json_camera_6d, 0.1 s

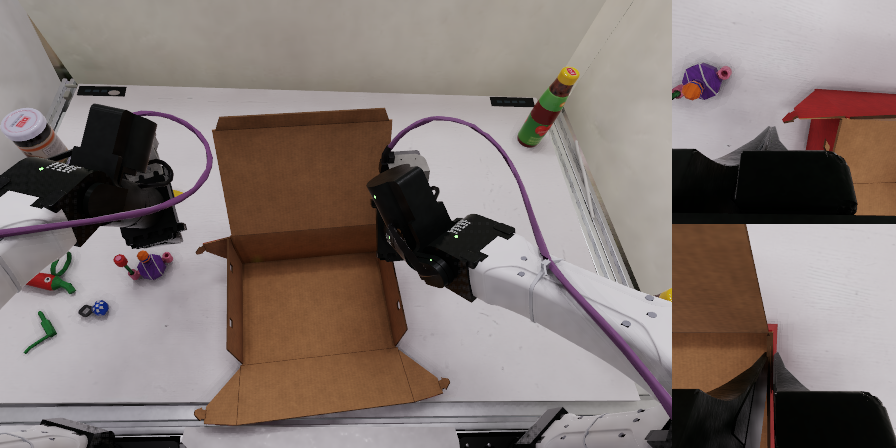R 87 20 689, -12 -24 96, 99 -8 11, 5. L -246 14 636, 0 3 100, 96 -27 1, 0. Camera 702, 4 -51 -86
{"right": {"position": [0.087, 0.020, 0.689], "rotation": [-0.051, -0.968, -0.245, 0.991, -0.079, 0.107], "gripper": 0.005}, "left": {"position": [-0.246, 0.014, 0.636], "rotation": [-0.270, -0.962, 0.030, 0.963, -0.270, 0.013], "gripper": 0.000}}

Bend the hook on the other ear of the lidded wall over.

{"right": {"position": [0.090, 0.021, 0.689], "rotation": [-0.045, -0.969, -0.243, 0.994, -0.069, 0.090], "gripper": 0.000}, "left": {"position": [-0.246, 0.017, 0.652], "rotation": [-0.276, -0.959, 0.066, 0.961, -0.275, 0.017], "gripper": 0.000}}
